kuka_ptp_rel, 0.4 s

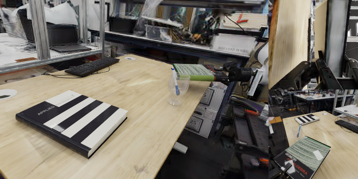R joints -100 53 14 -116 62 96 -77, 271 -375 113, 92 40 -5, 4 2 100, 32. Camera 332 553 346, 36 -83 -43, -89 -44 11

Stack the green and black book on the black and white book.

PTP_REL {A1 0.37, A2 0.01, A3 -0.43, A4 -0.02, A5 0.35, A6 -0.42, A7 -0.18}
GRIP(0.2)
